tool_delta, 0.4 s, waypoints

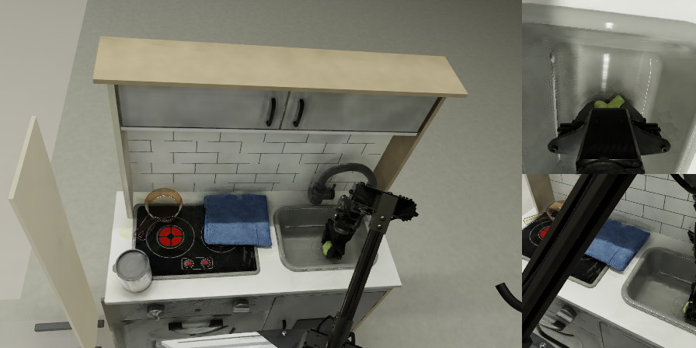R 318 927 555, -1 100 0, 21 0 -98, 36. Camera 887, 12 76 63, 99 -15 0

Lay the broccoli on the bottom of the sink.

R501500499501501500520
